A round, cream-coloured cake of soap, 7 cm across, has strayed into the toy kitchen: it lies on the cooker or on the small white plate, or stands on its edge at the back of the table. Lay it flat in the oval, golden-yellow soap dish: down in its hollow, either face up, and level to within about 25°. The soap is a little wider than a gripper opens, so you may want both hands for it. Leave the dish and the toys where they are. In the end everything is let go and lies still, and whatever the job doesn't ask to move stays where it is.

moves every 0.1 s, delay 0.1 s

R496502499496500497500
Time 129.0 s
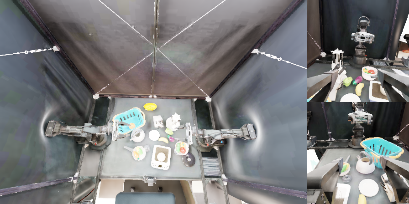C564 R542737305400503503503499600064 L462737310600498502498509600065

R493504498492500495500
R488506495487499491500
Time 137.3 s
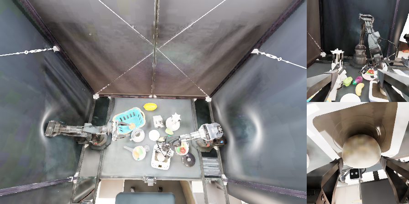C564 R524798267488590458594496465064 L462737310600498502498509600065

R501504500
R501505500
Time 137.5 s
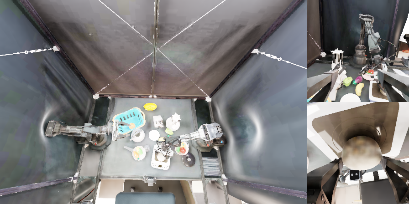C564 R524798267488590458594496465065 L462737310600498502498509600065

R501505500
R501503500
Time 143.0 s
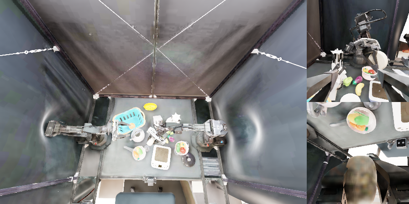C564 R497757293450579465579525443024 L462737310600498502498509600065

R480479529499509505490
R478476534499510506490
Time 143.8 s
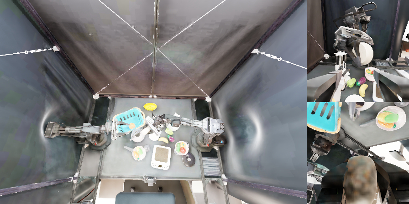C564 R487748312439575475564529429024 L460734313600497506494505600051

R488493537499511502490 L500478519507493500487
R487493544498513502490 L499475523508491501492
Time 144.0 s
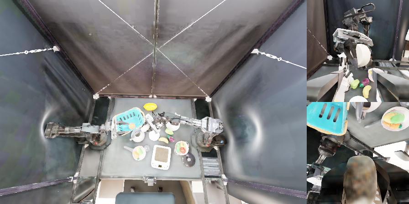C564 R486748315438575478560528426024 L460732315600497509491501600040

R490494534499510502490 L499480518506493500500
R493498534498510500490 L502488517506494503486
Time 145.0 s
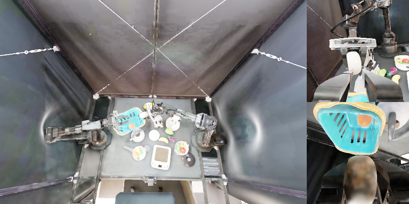C564 R484755342438578491537519409024 L464731330595515527476481595013

R503513532497510498490 L507507521501496510487
R504518537496512497490 L508510525500495511500
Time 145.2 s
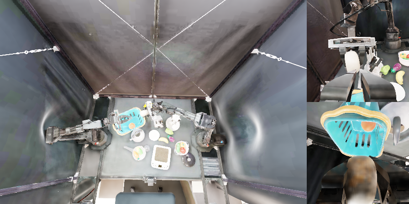C564 R484758347440580493533517407024 L465733333593521530475477594000

R504511531497510498490 L505505518499496507500
R506513530497510497490 L506506517496496506500
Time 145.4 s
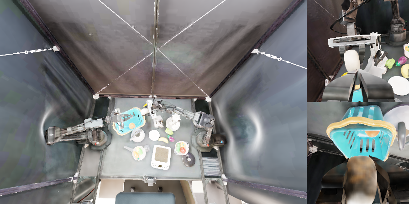C564 R486762353442581495527513405024 L466736337590528533473475593000

R506516530497511497490 L507509518494496508500
R508520534496512496490 L508513521493495509500
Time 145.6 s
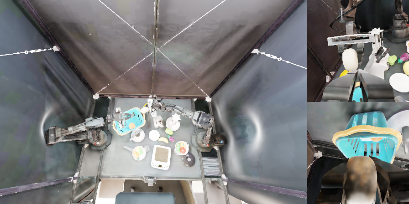C564 R487765356444583496522511403024 L467738339588533534473476593000

R506513528497509498490 L506507516494496506500
R508514529497510497490 L506507514493497505500
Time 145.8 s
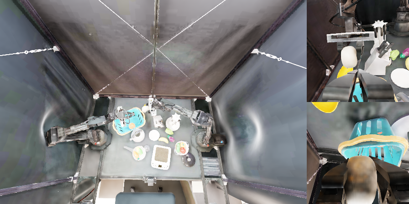C564 R489769361446584497517508402024 L468741343585540535472479594000

R509516530497511497490 L507509515492497506500
R511521533496512496490 L508513519490495508500
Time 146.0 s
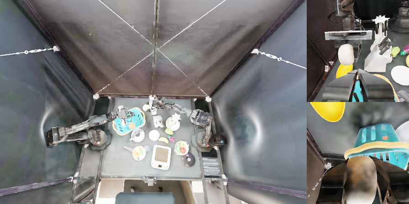C564 R490773364448586498512505401024 L469744345583545534472482594000

R508513527498509498490 L506506514493496505500
R510514527498509497490 L507506514492497505500
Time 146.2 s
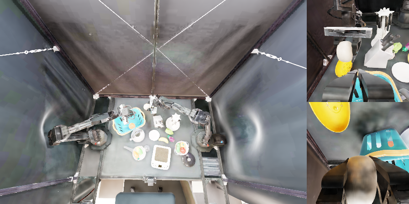C564 R493777369451587499506503400024 L470747347579552533470485594000

R510517528497511497490 L508509515491497505500
R513522532496513496490 L509513519489497506500
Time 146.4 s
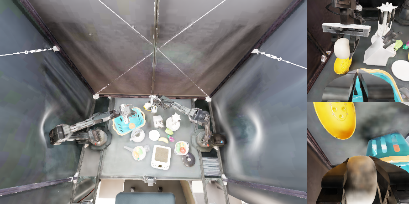C564 R494780371453588500503501400024 L471749349577555532470488595000

R510512525498509498490 L506506513493498503500
R510511525498509498490 L510508516489498504500
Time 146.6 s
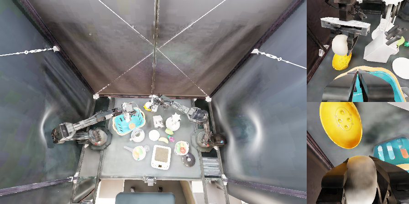C564 R497785376456590501495499400024 L473754352573562529468494595000

R509512525497510498490 L514513520485498505500
R508510521498508499490 L511509518488498503500
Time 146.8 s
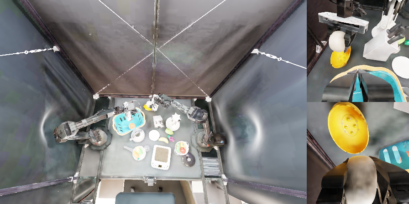C564 R498788378458591501491497400024 L475757355570568523468501595000

R505501515500505500490 L513507521487498501500
R501496509 L518508524485499501500
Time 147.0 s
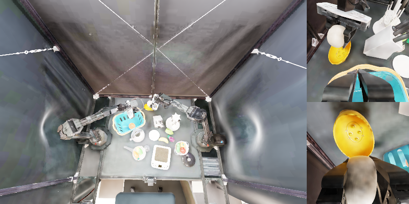C564 R500789381459591502488496401024 L477760358568571518467507594000

R499496506 L514505521488499500500
R498495505 L515501524487500497500
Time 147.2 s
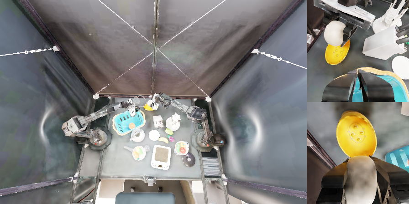C564 R500790381459591502488496401024 L479763361566574513466514593000

R498495505 L519500527486501495500
R498495505 L517499527487500495500
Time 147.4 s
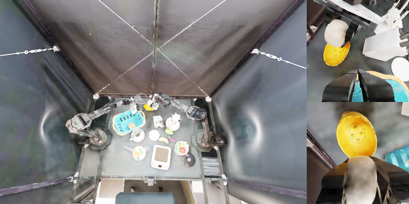C564 R500790381459591502487496401024 L482767366567574504467524591000

R498495505 L515496528489500493500
R499495505 L516492527491501491500
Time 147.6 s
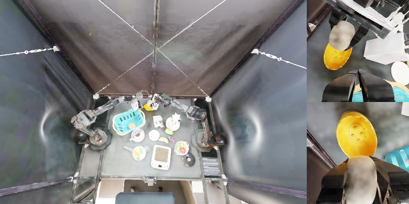C564 R500790381459591502487496401024 L485769371568573498467532589000

R499495505 L514490526492501491500
R499495504 L512488523494501492500
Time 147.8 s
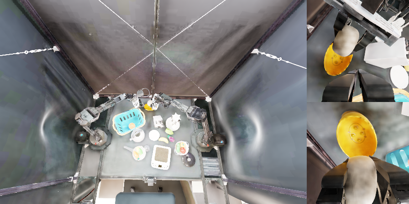C564 R500790381459591502487496401024 L487770375571571494469539587000

R499495504 L509487516497501493500
R499495504 L508486512498501494500
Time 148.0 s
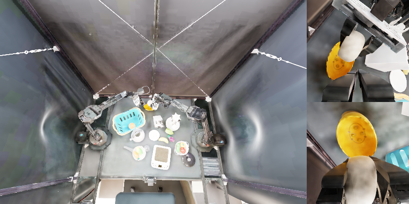C564 R500790381459591502487496401024 L488770378572569490470543585000

R499495504 L507485513499500493500
R498495503 L506485512500500493500
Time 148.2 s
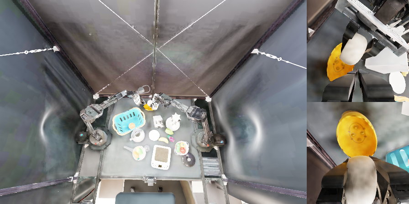C564 R499789381459591502487496401024 L489771380573567489471546584000

R499496503 L505484511500500494500
R500498502 L505484511500501495500
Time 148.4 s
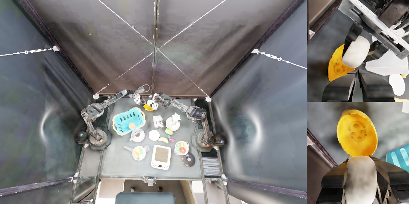C564 R499789381458591503487497401024 L489771381575565488471548583000

R501499502 L505484511500501495500
L504484511500501494500
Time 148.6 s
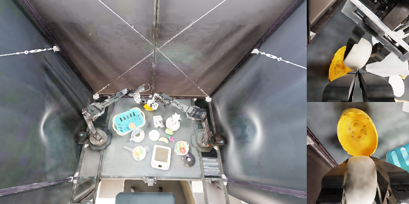C564 R499789381458591503487497401024 L490771383575565486472549582000

L503483508501500494500
L503484506502500495500
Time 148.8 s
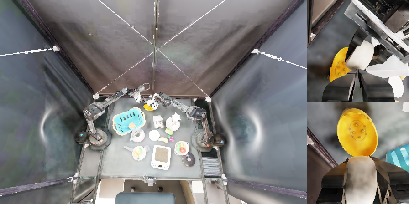C564 R499789381458591503487497401024 L490771384576563486473551582000

R501499502 L502483504503500496500
R501499502 L502483503503501497500
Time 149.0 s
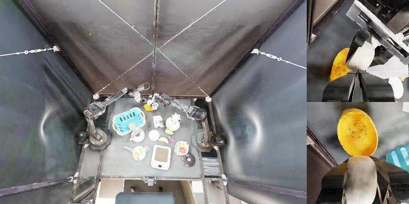C564 R499789382458591503486497401024 L491771384576563486473551582000

L502483503503500497500
L502484503503500497500
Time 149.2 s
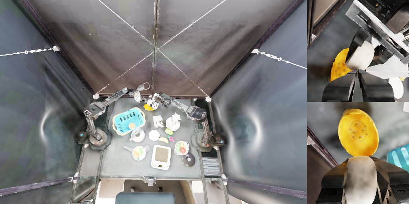C564 R499789382458591503486497401024 L491771384576563486473551582000

L502484503503500497500
L502484502503500497500
L501484502503500497500
L502483502503500497500
L502484501502501497500
L502483501503501497500
L502483502503500497500
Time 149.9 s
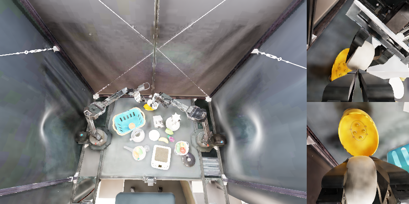C564 R499789382458591503486497401024 L491771385576563486473551582000

L502484502502500497500
L502483502502500497500
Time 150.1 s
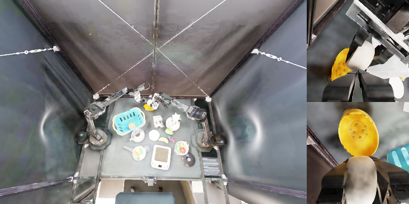C564 R499789382458591503486497401024 L491771385576563486473551582000

L502483502502500497500
L502484502503500497500
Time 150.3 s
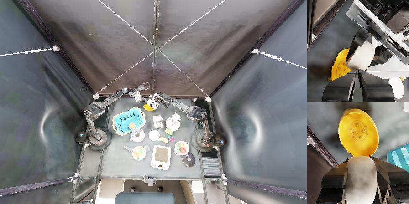C564 R499789382458591503486497401024 L491771385576563486473551582000

L502484502503500497500
L502484502503500497500
L502484501502501497500
L502484501502501497500
L502483501503501496500
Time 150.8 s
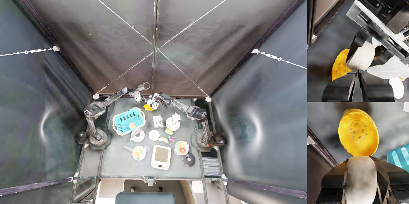C564 R499789382458591503486497401024 L491771385576563485473551582000

L501484502503500497500
L501483502503500497500
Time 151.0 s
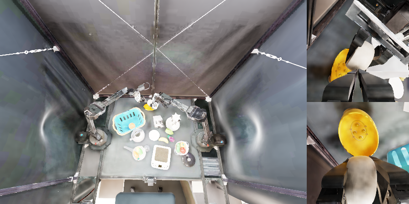C564 R499789382458591503486497401024 L491771385576563485474551582000

L501483502503500497500
L501484502503500497500
L496481501502500497500
L491478500503500497500
R500501500502496500490 L483473500503500497500
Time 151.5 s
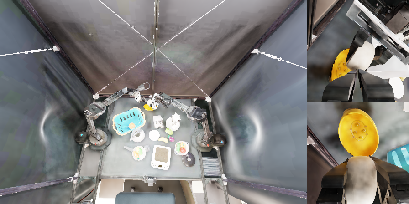C564 R499789382458591503486497401024 L490771385576563485474551582000

R499500500505492501490 L478468498503500496500
R500500501509487501490 L474467498503500497500
